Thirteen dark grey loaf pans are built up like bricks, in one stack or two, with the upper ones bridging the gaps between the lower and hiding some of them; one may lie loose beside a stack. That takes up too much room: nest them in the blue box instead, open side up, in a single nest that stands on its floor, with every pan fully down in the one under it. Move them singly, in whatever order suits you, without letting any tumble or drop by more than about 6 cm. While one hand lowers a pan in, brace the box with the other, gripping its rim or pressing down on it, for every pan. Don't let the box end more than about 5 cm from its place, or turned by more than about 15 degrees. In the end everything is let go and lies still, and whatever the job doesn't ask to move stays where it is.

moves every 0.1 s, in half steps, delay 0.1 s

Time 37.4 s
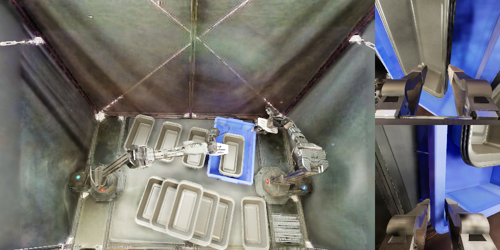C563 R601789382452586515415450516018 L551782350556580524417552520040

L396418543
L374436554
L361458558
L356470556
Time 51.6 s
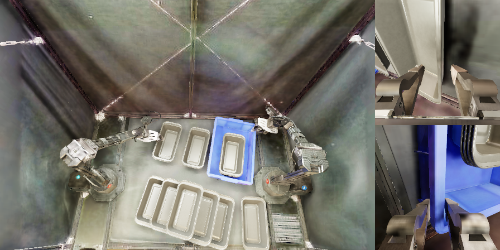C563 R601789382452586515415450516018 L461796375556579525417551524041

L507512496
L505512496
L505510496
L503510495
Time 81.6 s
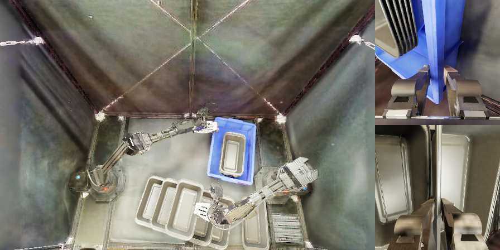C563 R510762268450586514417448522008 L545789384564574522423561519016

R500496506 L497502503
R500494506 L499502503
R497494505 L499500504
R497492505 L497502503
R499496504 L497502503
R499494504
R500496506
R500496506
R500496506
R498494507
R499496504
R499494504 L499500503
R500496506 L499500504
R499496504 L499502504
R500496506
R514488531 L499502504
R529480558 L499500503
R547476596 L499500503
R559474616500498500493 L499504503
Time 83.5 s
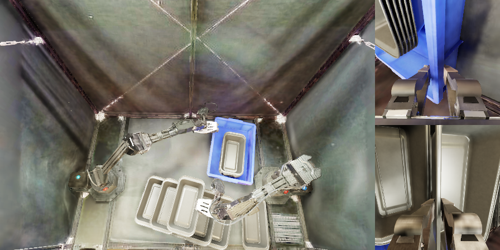C563 R513759276449585514418448522008 L545789384564574522423561519016

R571474627499494498493
R578474629499490498493
R585474624499486498493
R586472622499484496493
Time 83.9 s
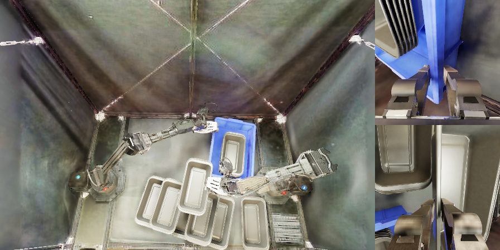C563 R526753299449586510416448516008 L545789384564574522423561519016

R593474617499488496493
R599474614497494497493
R608482603496502495493
R612490597496506495493
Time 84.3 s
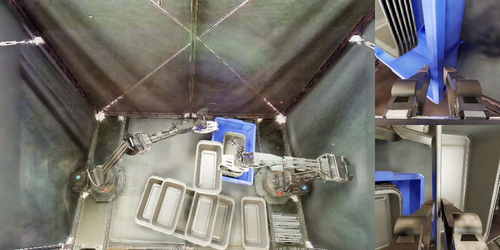C563 R543747320449586507415449510008 L545789384564574522423561519016

R614512584494510495493
R611530574494512495493 L499500504
R601558563494510495493
R595578554492508496493
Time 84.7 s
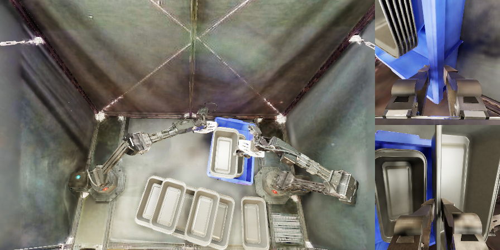C563 R564749335451586510415450513008 L545789384564574522423561519016

R583602550492506496493
R573616544491506499493
R547616529492504500493
R529612518492504500493
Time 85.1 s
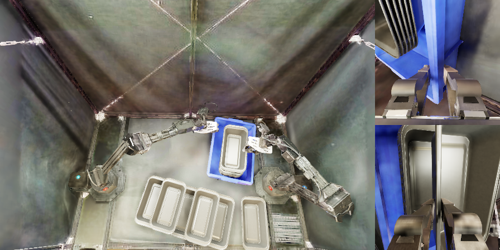C563 R578766343452587511414451516008 L545789384564574522423561519016

R508594506494502502493
R502578499494502502493
R499550496494502500493
R499528496494502500493
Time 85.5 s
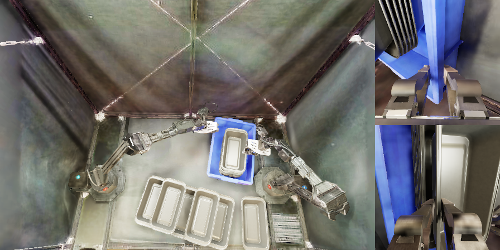C563 R579778344451587511415450516008 L545789384564574522423561519016

R497514497
R497512497
R499510496
R498512494
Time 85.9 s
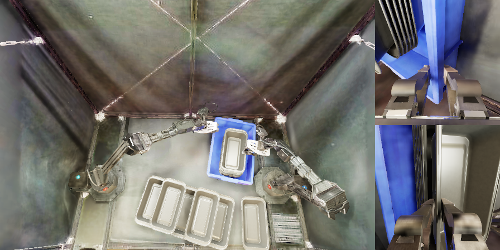C563 R579778344451587511415450516008 L545789384564574522423561519016

R498512494
R499510496
R498510494
R499510496
R499510496
R498510494
R499510496
R499510496
R499510496
R499510496
R499510496
R499510496
R499510496
R498510494
R499510496
R499510496
R508494493494500500535
R520478492494500500535
R507468496496500499526
R489466497497500499507
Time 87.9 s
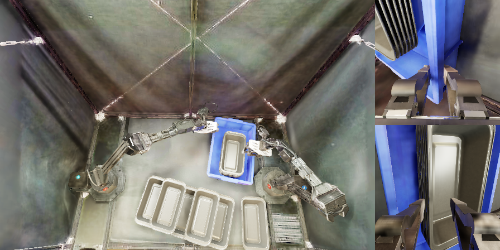C563 R581775343451587510415451517041 L545789384564574522423561519016

R460466487
R443468478
R425470463
R418472452497498499500
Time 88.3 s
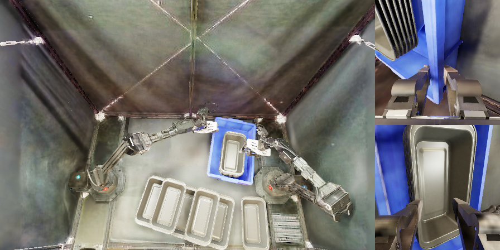C563 R573769340452587509415451519042 L545789384564574522423561519016

R418476438497500499500
R423482430497502499500
R429488422498502501500
R433494414
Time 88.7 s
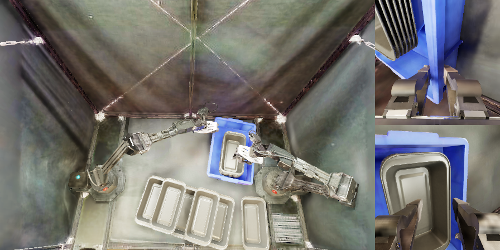C563 R560765327452587509416451523042 L545789384564574522423561519016

R438500402499498498500
R441504391499494498500
R445512377500492500500
R448516367499490503500
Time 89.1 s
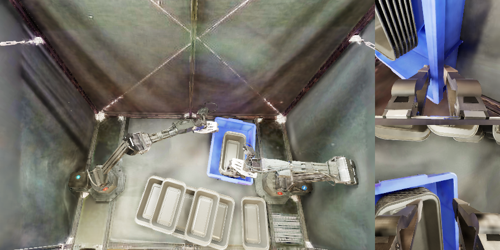C563 R551764309451587508417450525042 L545789384564574522423561519016

R453524357501492502500
R456528354503494501500
R462538351504492501500
R464544352506494500500
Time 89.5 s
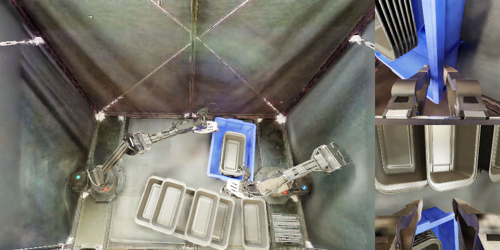C563 R544768283449586505417449525042 L545789384564574522423561519016

R466550372504494501500
R468554393504494501500
R465558435
R464560465
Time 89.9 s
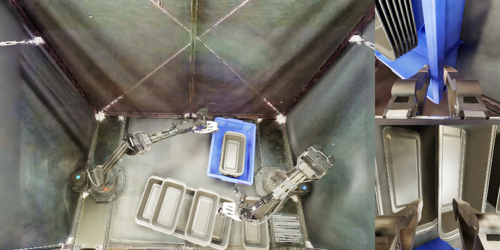C563 R538777264448586505417449523042 L545789384564574522423561519016

R464558486
R464556499
R474536504
R487520504
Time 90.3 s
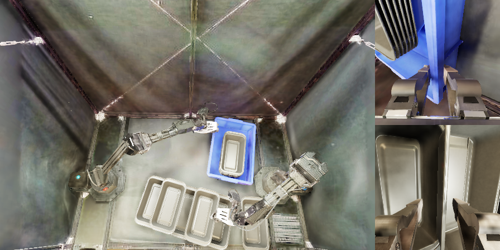C563 R533786262448585505417448522042 L545789384564574522423561519016

R494508502
R498506501
R498506501
R500506500
R498506501
R499506503
R498506501
R499506503
R499506503
R499506503
R499506503
R498506501
R499506503
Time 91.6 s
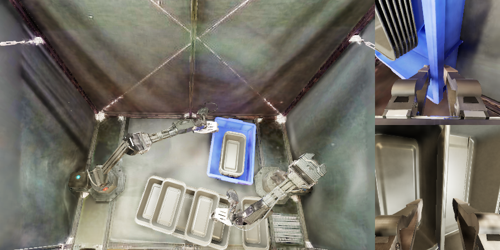C563 R532786262448585505417448521042 L545789384564574522423561519016

hold
hold
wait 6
R500498500500500500460
R500500500500500500460
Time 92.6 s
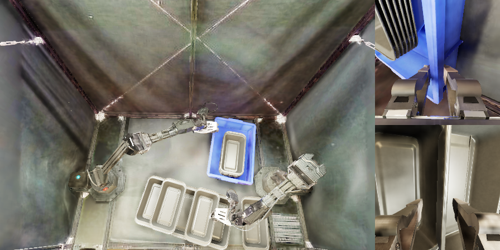C563 R532787263449586506417449521028 L545789384564574522423561519016

R500500500500500500472
R501500497500500500493
R502500499500500500495
R502502499500500500495
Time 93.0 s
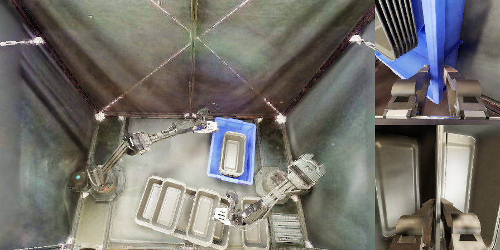C563 R532787263448585506417448522006 L545789384564574522423561519016

R502500499500500500495
R502482499
R502464499
R501428497
R499402496
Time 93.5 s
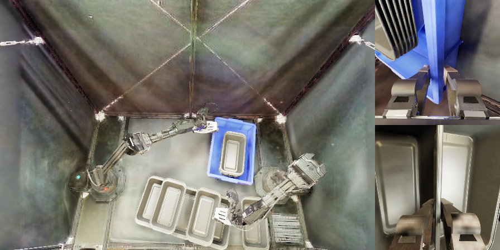C563 R532783263449586507417449522006 L545789384564574522423561519016

R498432494
R501478496
hold
hold
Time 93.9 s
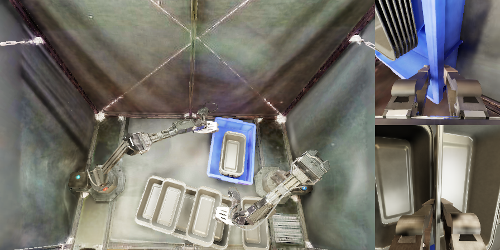C563 R532775263449586506417449522006 L545789384564574522423561519016

hold
hold
hold
hold
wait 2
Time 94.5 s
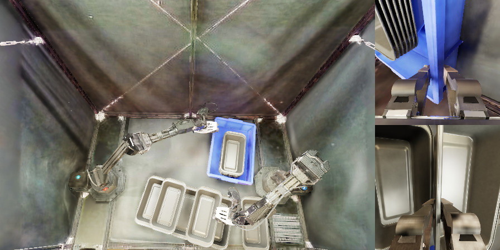C563 R532775263448585506417448522006 L545789384564574522423561519016

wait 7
R501492531
R501484563
R506476607
R511468635499502496495
R521460646
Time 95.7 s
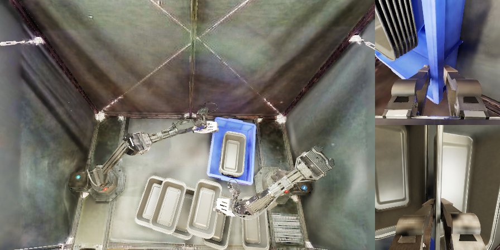C563 R533771278449586505416449519006 L545789384564574522423561519016

R529454646497504497495
R544450641494502495495
R556448633494502495495
R565450622492502496495
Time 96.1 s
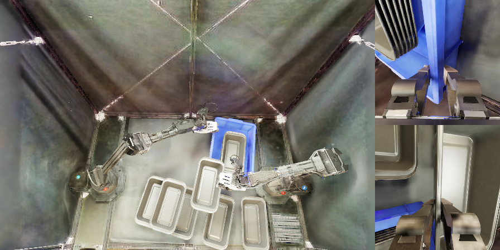C563 R540761304450586504415450518006 L545789384564574522423561519016

R575454611492500496495
R578464595491498497495
R578472582491498499495
R577488570492498500495
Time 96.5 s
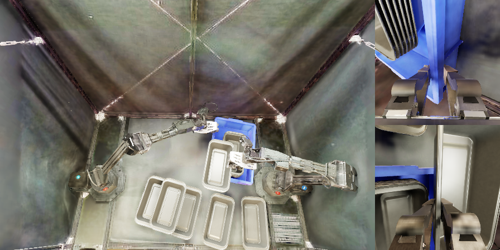C563 R555755323452588501414453517006 L545789384564574522423561519016

R575502567492498500495
R576528562490500501495
R578548562490502501495
R567568559490502503495
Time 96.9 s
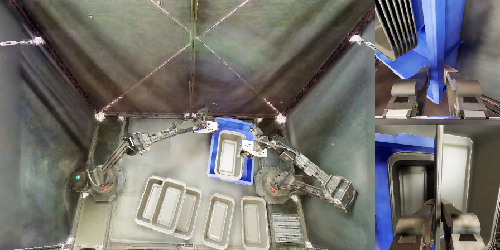C563 R570758335452588499413453515006 L545789384564574522423561519016

R558582557491504505495
R536584541491504505495
R520576529493504504495
R502568512495502504495
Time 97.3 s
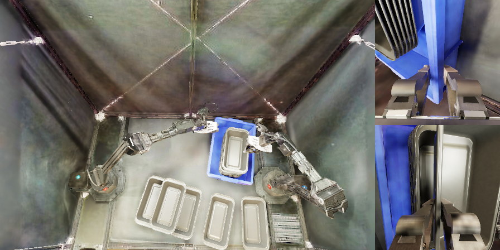C563 R578770343451587498414452516006 L545789384564574522423561519016

R495564504495502504495
R494540502
R494518502
R494506502
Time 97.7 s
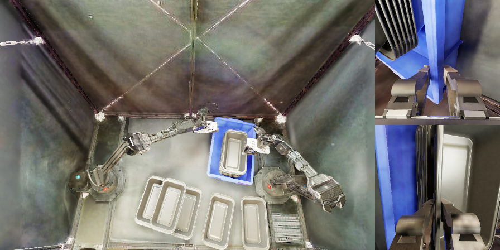C563 R579779343451587498414452516006 L545789384564574522423561519016

R494504502
R496504499
R496504501
R496504501
R494502502
R494502500
R494502502
R494502502
R494504500
R494502500
R494502500
R494502500
R506484498497502503537
R517468495495502504537
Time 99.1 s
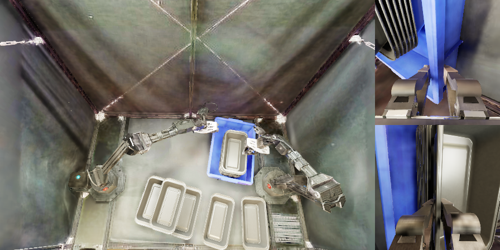C563 R579778343451587497414452516014 L545789384564574522423561519016

R503452495497502503527
R483444499498502501508
R444440495
R417438488
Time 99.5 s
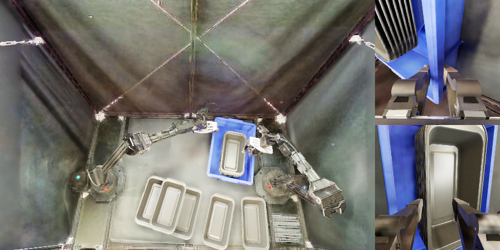C563 R578770342451587498414453519041 L545789384564574522423561519016

R391442480
R377448476503498501500
R367460462
R363470451507498502500
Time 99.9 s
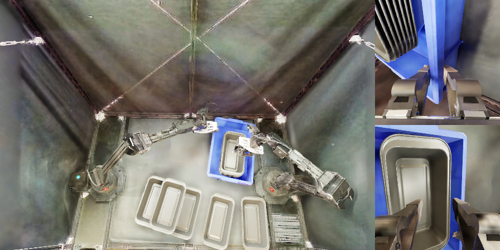C563 R562762337452588498414453519042 L545789384564574522423561519016

R363484432507496502500
R365490419509494501500
R371500404507496502500
R377504396509498503500
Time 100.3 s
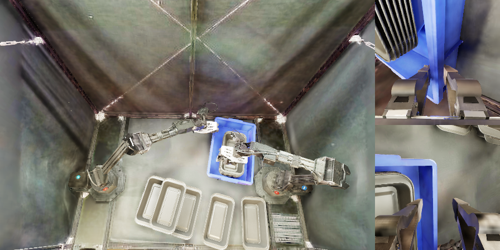C563 R537760322452588502414453517042 L545789384564574522423561519016

R385510387509502503500
R391516381509506503500
R397520377509510503500
R398524377508512504500
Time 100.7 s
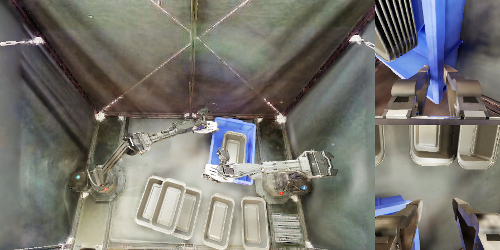C563 R519764302452587509415451520042 L545789384564574522423561519016

R401528378508508504500
R405536379507506502500
R410544392505504503500
R414550407
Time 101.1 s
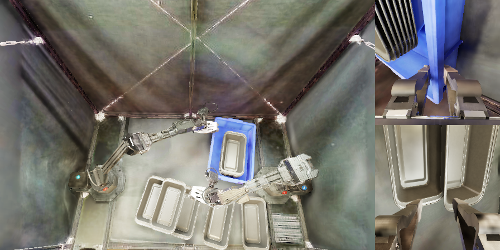C563 R503770281451586515417449523042 L545789384564574522423561519016

R426556444
R436562476
R448556495
R456548506
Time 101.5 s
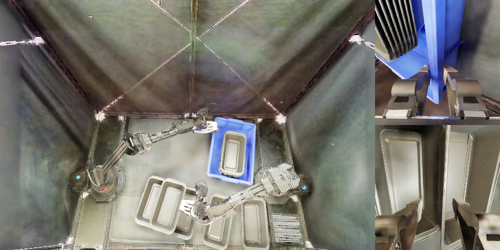C563 R494781274451586515417449522042 L545789384564574522423561519016

R471526509
R483506507
R489494504
R490494503
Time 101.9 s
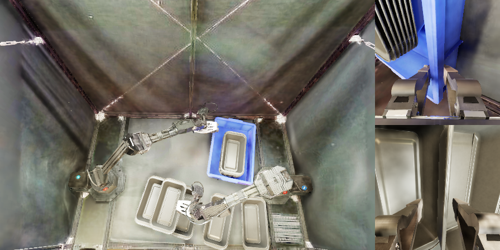C563 R490786274451586515417449522042 L545789384564574522423561519016

R491494505
R492492502
R492492502
R493494504
R495496504
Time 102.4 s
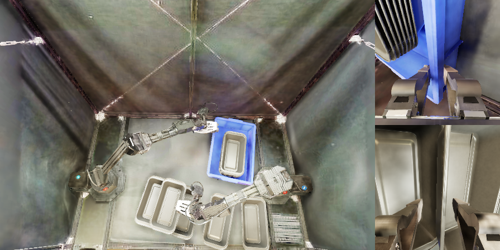C563 R490786274451586515417449522042 L545789384564574522423561519016

R497496503
R496496501
R495496504
R497496503
R496496501
R496496501
R496496501
R496496501
R495496504
R496498501
R496496501
R497496503
R494496502
R496496501
R497496503
hold
R496496501
R496496501499500503460
R496498501499500503460
R497498503500502500473
R499498503500502500492
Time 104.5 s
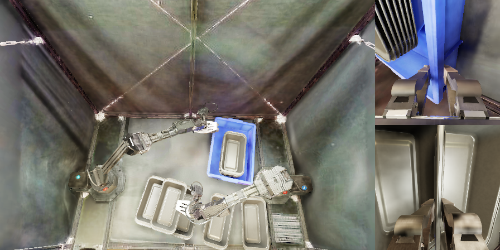C563 R489785274450585515418448522008 L545789384564574522423561519016

R501498502500500500493
R501500502500500500493
R499480503
R501462502
R499428503
R496396499
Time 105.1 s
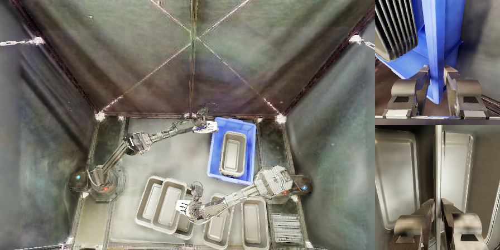C563 R490783275452586516416450522008 L545789384564574522423561519016

R493418498497500505493
R496460499497500505493
R496484499
R496484499
